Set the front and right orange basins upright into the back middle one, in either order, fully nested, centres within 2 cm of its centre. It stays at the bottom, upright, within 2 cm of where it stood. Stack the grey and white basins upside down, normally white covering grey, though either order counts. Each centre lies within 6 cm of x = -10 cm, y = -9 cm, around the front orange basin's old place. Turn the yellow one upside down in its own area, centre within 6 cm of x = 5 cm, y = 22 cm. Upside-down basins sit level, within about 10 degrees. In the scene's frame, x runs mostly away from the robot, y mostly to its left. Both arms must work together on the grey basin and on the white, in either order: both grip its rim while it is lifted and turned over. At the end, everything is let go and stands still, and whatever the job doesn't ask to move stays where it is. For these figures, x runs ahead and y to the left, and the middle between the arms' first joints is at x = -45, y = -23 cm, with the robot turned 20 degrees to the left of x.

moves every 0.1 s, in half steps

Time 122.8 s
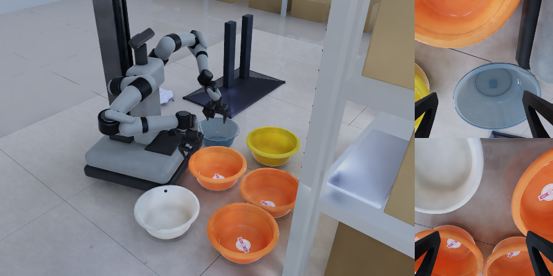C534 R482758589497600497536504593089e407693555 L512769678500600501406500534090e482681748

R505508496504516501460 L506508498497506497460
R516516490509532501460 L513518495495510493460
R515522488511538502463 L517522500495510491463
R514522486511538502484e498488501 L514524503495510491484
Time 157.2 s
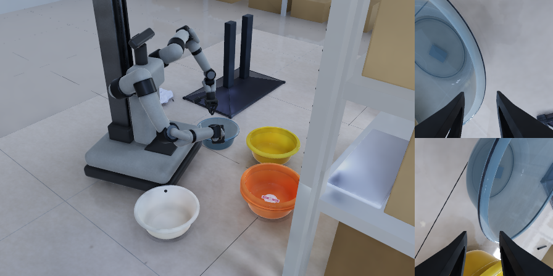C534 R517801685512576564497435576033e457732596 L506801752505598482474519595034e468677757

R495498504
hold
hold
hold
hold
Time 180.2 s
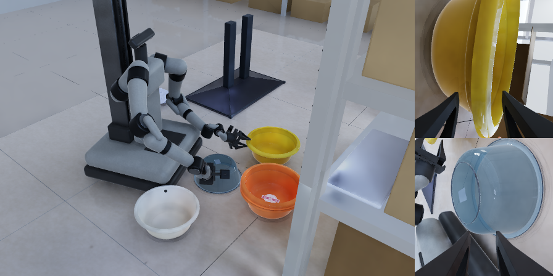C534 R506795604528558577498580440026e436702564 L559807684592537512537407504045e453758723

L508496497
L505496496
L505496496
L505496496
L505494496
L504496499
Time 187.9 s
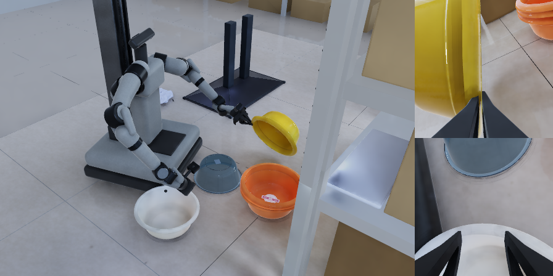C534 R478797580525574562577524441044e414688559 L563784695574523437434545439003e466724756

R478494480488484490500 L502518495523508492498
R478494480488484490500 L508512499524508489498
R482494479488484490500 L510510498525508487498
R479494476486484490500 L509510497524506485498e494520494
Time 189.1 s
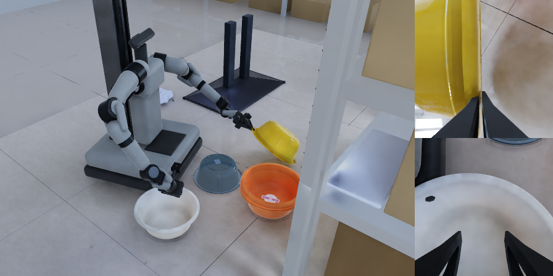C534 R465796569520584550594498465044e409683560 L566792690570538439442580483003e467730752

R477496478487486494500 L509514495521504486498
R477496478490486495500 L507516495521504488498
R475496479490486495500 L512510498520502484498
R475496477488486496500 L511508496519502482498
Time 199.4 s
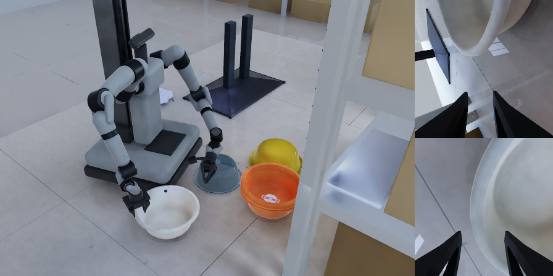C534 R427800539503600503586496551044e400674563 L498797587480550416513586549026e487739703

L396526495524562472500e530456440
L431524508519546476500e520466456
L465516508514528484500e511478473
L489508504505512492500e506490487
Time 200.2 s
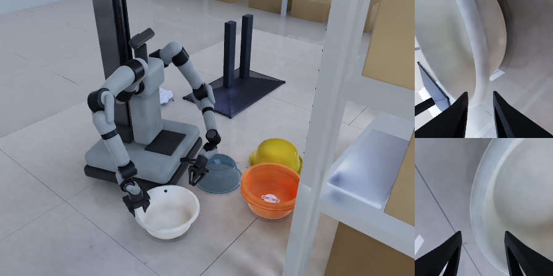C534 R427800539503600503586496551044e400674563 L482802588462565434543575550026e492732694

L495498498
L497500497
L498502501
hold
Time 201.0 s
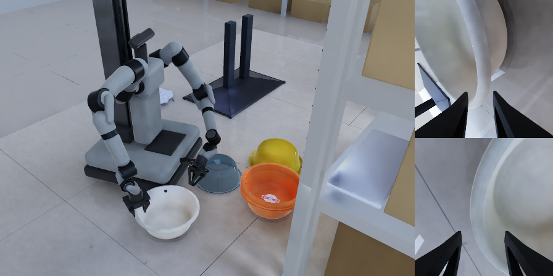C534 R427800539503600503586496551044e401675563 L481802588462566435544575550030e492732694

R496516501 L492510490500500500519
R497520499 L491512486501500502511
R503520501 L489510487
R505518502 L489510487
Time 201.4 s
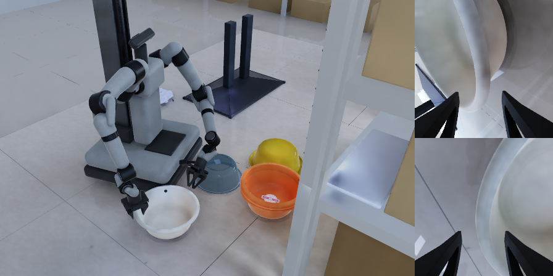C534 R425804539502600503586497550044e402677562 L481804586463567436545574551045e491732691

R503516501 L491508488
R504514501 L493508488
R504512501 L494506489
R504510501 L492504490
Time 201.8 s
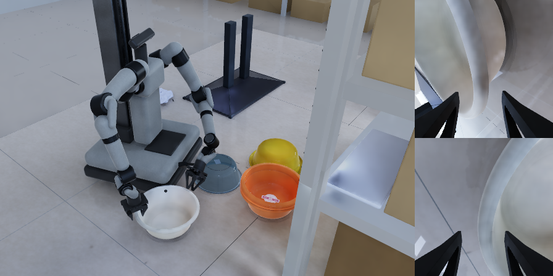C534 R424806540502600504586497551044e403678561 L480806584463568436545573551045e490733689

R506510500 L492504490
R506512498 L495504491
R508512499 L494502489
R508510499 L494502489
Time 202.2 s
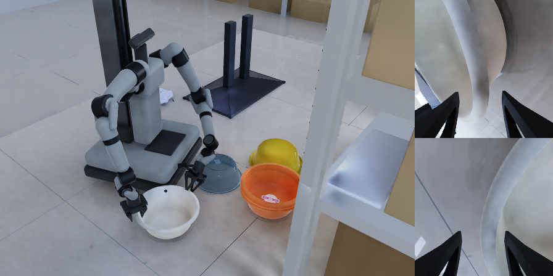C534 R423808540501600504586497551044e404680561 L479807583463568437545573551045e489734688

R510508498 L494504489
R509510497 L494504489
R509510497 L494504489
R508510499 L494502489
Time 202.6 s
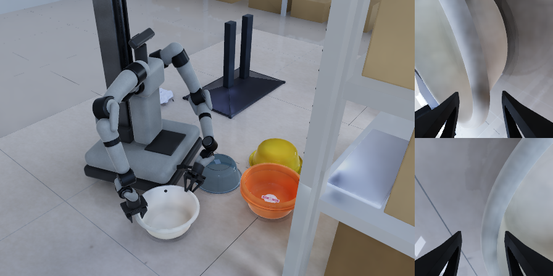C534 R423810540501600504586497551044e404681561 L478809583462568437546573551045e489734686

R508510499 L494502489
R508506497 L497500492
R508502497 L498498494
R509500497 L501496496
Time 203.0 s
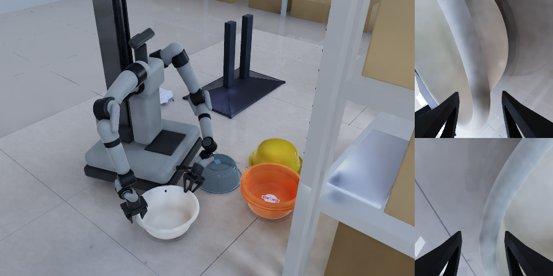C534 R423811540502600504586497551044e405682561 L477809582462568437545573551045e488735685

R509500497 L501498496
R508500497 L501498496
R506500500 L501498497
R504500501
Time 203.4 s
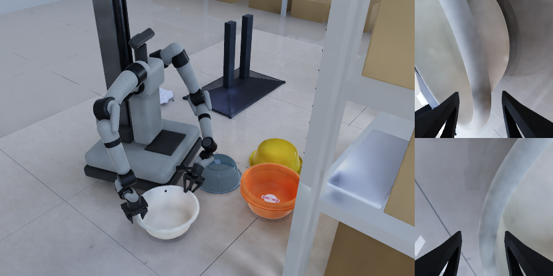C534 R424811539502600503586497551044e405682561 L477809581462567436545574551045e488735685

R504500501
hold
hold
hold
hold
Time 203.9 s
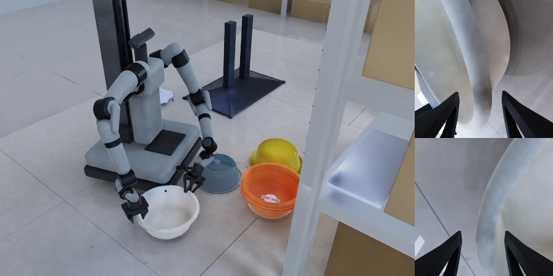C534 R424811539502600503586496551044e405682561 L477809581462567436545574551045e488735685

R498500501500500500460 L500500500500500500460
R500500500500500500460 L500500500500500500460
R500500500500500500470 L500500500500500500470
R494502500499500503476 L501504504501500497486
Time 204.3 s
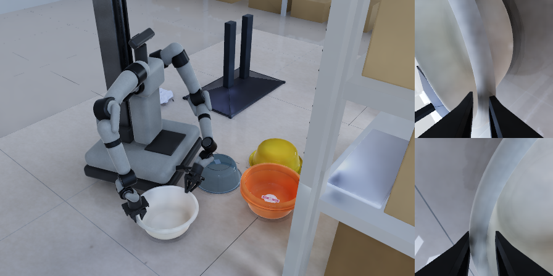C534 R425811540503600504586495551025e405681561 L476808581461566435544575549016e489735685

R496502499499500503476 L503504503502500499486
R497500499498500501476 L503504503502498499486
R530464502503498497490 L531464508499496504490
R564426500508496493490 L560428513499496509490
R583402506513496489490 L582400515498494511490
R584400521517498488477 L594390513496492508490
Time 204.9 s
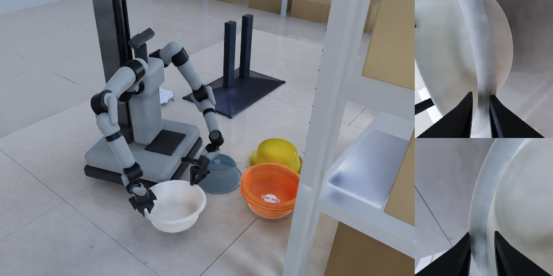C534 R437797539507599508584490553023e403675562 L485795584458562434536578550016e493730690

R581404537522500490478 L587396528498492511490
R577406542523498492478 L572410542502492516486
R576408551527500492490 L569416556506490521487
R580404556531502491490 L570416564508490523488
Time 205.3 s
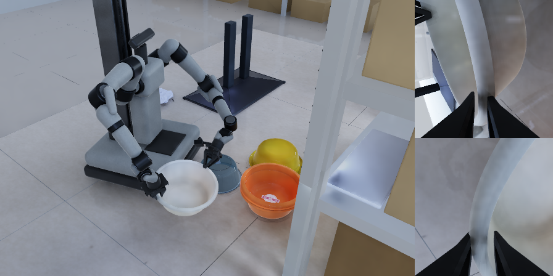C534 R450780548510596524584479550022e402670564 L499775591453555431520583552012e499720698

R563408569536504493490 L555420571510490528489
R552408575540508492490 L545428577512490532490
R542416570540510494490 L536442576514488533491
R539422560541512496490 L528458573516488533492
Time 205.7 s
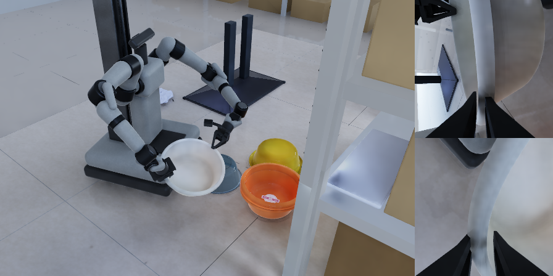C534 R457766562511587548586467538021e402667564 L507757603445545429495583556008e502709706

R529448532526508495490 L519486548512494517493
R520474508509504495490 L509510526508500504494
R511486496 L500518513508502497494
R509486497502504495490 L500518511508502497494
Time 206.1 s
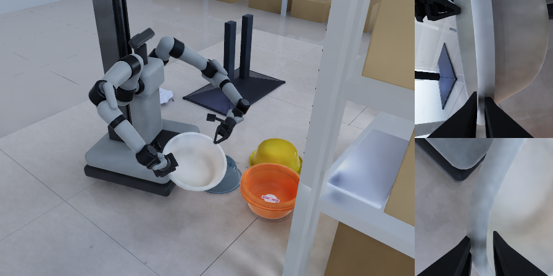C534 R459763565513583554587464535020e402667564 L509755606445543429490582557007e503706708

R509486497502504495490 L498518511506502498494
R509486495 L498518511506502498494
R509488495 L500516511506502498494
R508490497 L500516511506502498494
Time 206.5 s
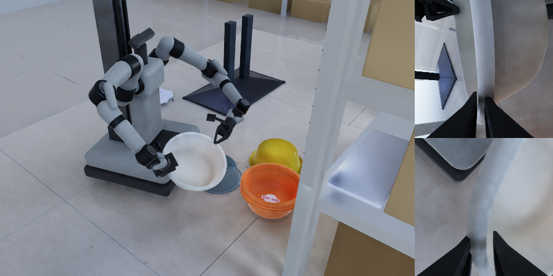C534 R459762565513583555587464534020e402667564 L509755606445543429490581557008e503706708

R508492497 L500516511506502498494
R506494498 L499516509506502498494
R504496499 L499516509506502498494
R504498499 L499514509506502498494
R504498499 L499514509
L497514510
L497514510
L497514510
R506494511507504502490 L501508521506498506494
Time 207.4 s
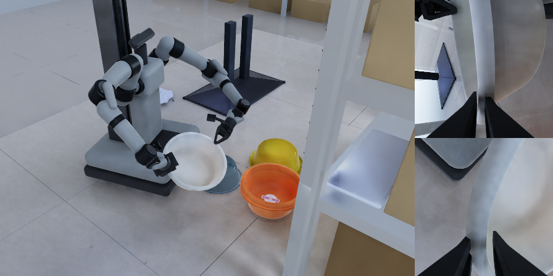C534 R460761565515582555587462532020e402667564 L509755607445543429489581558008e503705709

R509488520516506503490 L505504530509496514494
R508488529518506504490 L507502536511496517494
R503496526517504505490 L507502531510496516494
R500504530520506508490 L505504532511496517494
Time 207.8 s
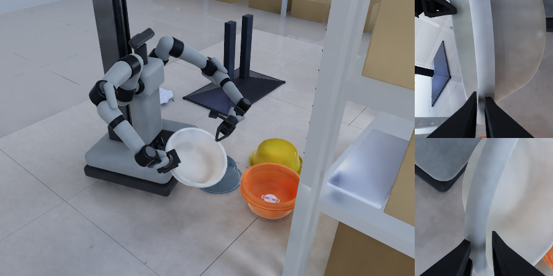C534 R464756569520575563588458522018e403668564 L510754612442539428476576561008e502704711

R499510532523508511490 L508506533511494519494
R496514536524508513490 L508504533510492522494
R493516534524508513490 L509502531510492522494
R493516534524508515490 L511498530511490524494
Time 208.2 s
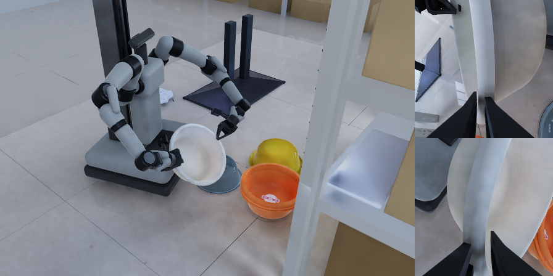C534 R468754573524564573590458507015e405670563 L511756618440535428461565565008e502703713

R491518535525508516490 L513498529511490524494
R491520533526510518490 L512502528511488526494
R495518527526512518490 L514504527513488525494
R501516525526514518490 L513506531515490524495
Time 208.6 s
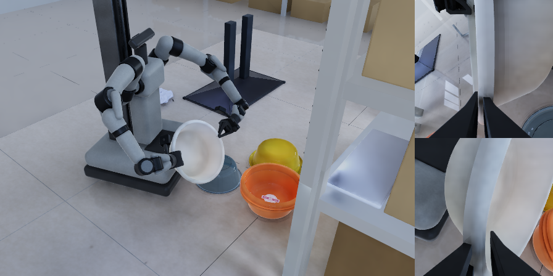C534 R468756580523552582594467494014e407674562 L513755622439530427446552566005e501702716

R506512521525516516490 L518508532515488524496
R511512517526520518490 L517512534518488526497
R514512516526522520490 L517516536520488527497
R517512513527524522490 L515518537521490529497
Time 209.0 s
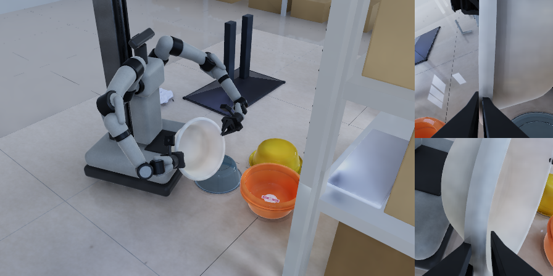C534 R470756585525541588596478483015e409677561 L517755626439527425435537566004e500700718

R520512508525526523490 L515516537521490529498
R507516521528518524484 L516512533519488529498
R506518523528516526484 L520514531519486529498
R507520525529514528484 L521512529521486529498
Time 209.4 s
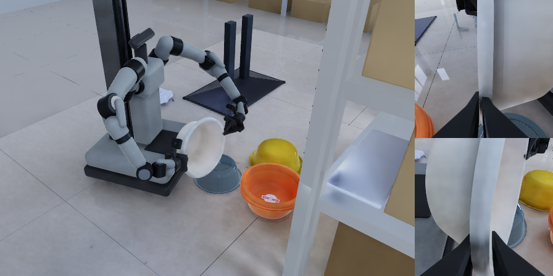C534 R476757587534529589594498465018e409679561 L520758632438525425425510565003e499699722

R508520523527514528490 L521512529522484530498
R508520523527514528490 L523510528521484529498
R511518524530512530490 L524510525521484529498
R511518524530510530490 L528506524522482526498
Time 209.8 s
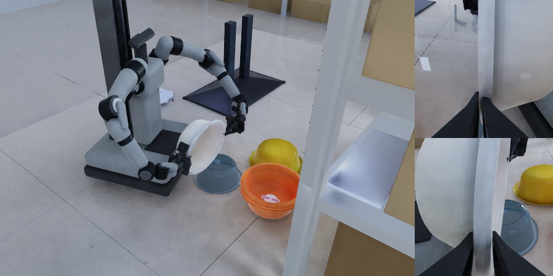C534 R480759589540519590587522456019e410681561 L521762637438524425421483559003e499698723

R511520526527510528490 L530508523521480524498
R508524529527508528490 L529508521521480524498
R506526528525506529490 L526510520519482523498
R504526528523506528490 L528510520518482521497
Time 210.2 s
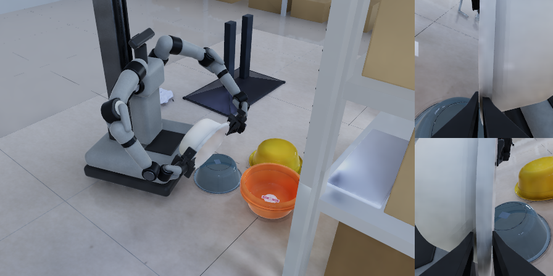C534 R485762591545513588578543454018e412684560 L524765641440525424422460548004e498696724

R502528529520504527490 L528510518519482519497
R501532532520502527484 L527512516519482517497
R500530530520502525485 L528512513516482514497
R498532529518502526486 L526514512516482514497
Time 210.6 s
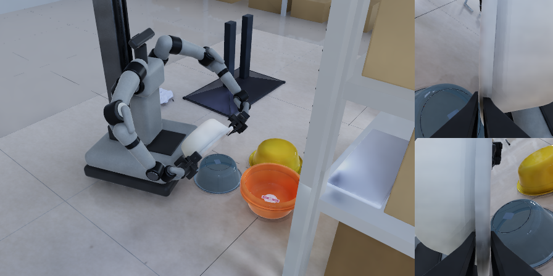C534 R488765593548511587568559456014e415686560 L525768645442527423426444536005e498695724

R498536529518502526486 L524514513516482514496
R498536529517500524488 L525514510515482512496
R497536533515498524495 L526516508516482509496
R497536533515500524500 L529518509516482509496
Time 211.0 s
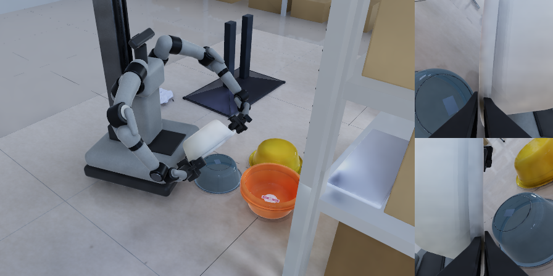C534 R491770595549511586557571458003e417688560 L527772649445529422431432523006e498695724

R498536530515500524500 L528518507516484509496
R498536529513500525500 L525518504515484507495
R498536529511500526498 L523518505515484507495
R498538529511500524497 L524520506515484507495
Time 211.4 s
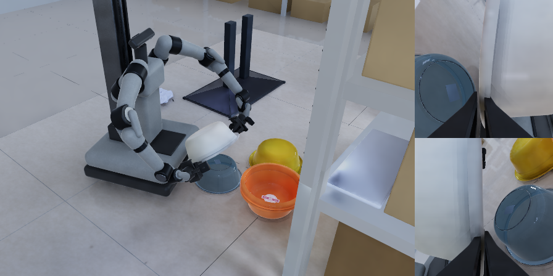C534 R494774597550512586545580462004e421691560 L529776652448533421436424510007e499696723

R498536529512500521497 L523520505513486506494
R497538527510500522497 L523520505513486506494
R497538527509498524497 L519524506515484505494
R497540527509498524497 L519526506515484505494
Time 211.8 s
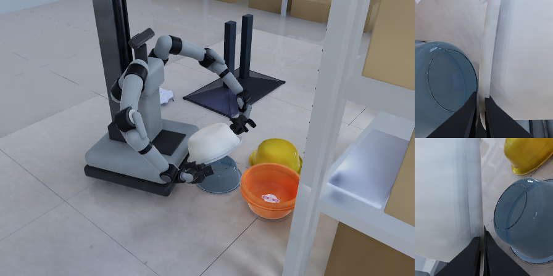C534 R497778599550515585535587465005e424694561 L530780655451536421442419499008e499696722

R495538527508498523496 L519524506512486504494
R495538527507498521496 L518526508514486503493
R495538527506498521496 L520524508514486503493
R497540527506498523496 L520526508514486503493
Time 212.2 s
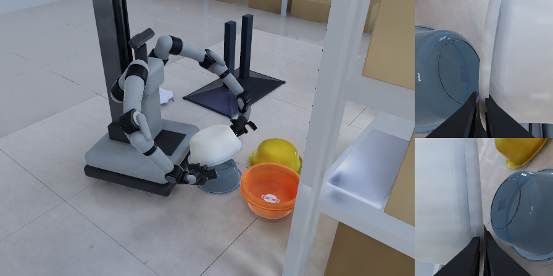C534 R499783601549518585525591466005e427696562 L531784658453540421447416489009e499698721

R495538527506498521495 L520524508514486503493
R493538528504498522495 L518524508514488503493
R494538530504498522495 L519526510513488502492
R496540529503496520495 L519526510515486501492
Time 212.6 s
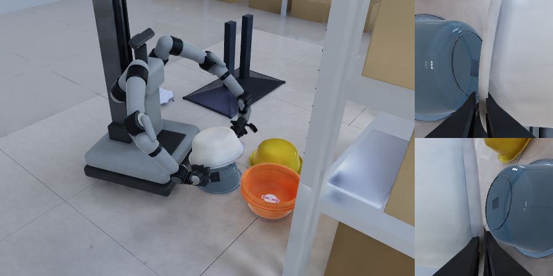C534 R503788603547524585513593466007e432700563 L532789661456544422454414478010e500700720

R494540530504496522494 L517528511516486503492
R494538530503496520494 L517526511513488502492
R492538526500496519494 L517528507513490500492
R489542523500496517494 L514530503512490498491
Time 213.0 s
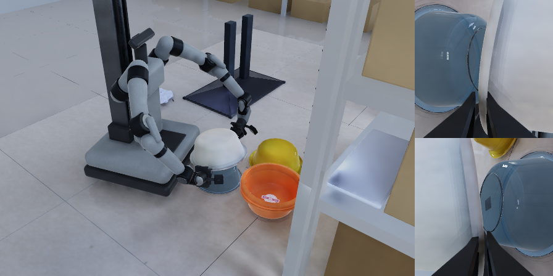C534 R505793605544529585504594466007e436703565 L533794664460548422459414468011e500702718

R487544522497496516494 L511532502512490498491
R487546522498496518493 L510532503510490498491
R487546524498494518493 L511532502510490498491
R487544522497494516493 L510530503512490498491
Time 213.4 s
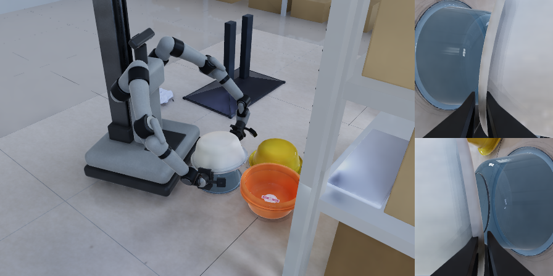C534 R507798606541535584496593463008e440706568 L533800666463552423463416460011e500705717

R486544520495494515493 L508530499509492497491
R485546518494494513493 L508532497508492497490
R483548517493494511492 L508532497508492497490
R478550514494494513492 L504534494507494495490
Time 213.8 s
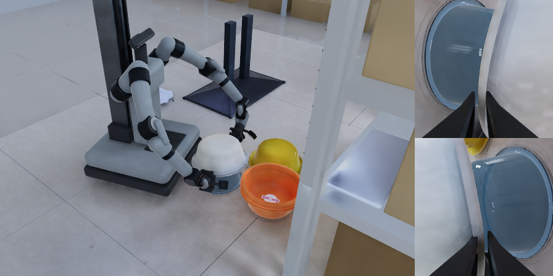C534 R509804606540540582492591459009e443709570 L533806668466556424466418455012e499708717

R478550516492494513492 L505532496507494495490
R480550516492494513492 L508532497507494495490
R481544518493494511491 L509530495505494496490
R480544516493492509491 L509530495504494494490
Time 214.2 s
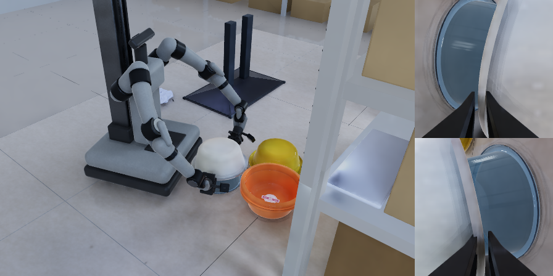C534 R510809606537547580488588454010e446712573 L532812668469557424469418451012e499711715

R478546516493492509491 L507532495505494492490
R478550516490492508491 L505534496505494492490
R479548518490492508490 L506532494504494492490
R478548516490492508490 L509528495504494492490
